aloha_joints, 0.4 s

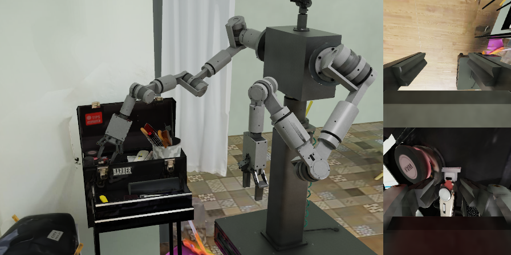R joints 158 -96 70 26 10 -65 -33, 764 -242 32, 44 1 -90, -84 37 -41, 49. L joints 50 69 -83 -111 -49 138 -50, 392 463 146, -1 -3 -100, -2 -100 3, 74. Camera 1023 1616 850, -32 -88 -34, -94 34 0
[0.876, 1.207, -1.454, -1.932, -0.856, 2.411, -0.867, 1.00, 2.755, -1.672, 1.213, 0.446, 0.172, -1.143, -0.579, 0.65]

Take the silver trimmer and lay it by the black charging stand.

[0.876, 1.207, -1.454, -1.932, -0.856, 2.411, -0.867, 1.00, 2.763, -1.675, 1.213, 0.421, 0.174, -1.127, -0.582, 0.00]
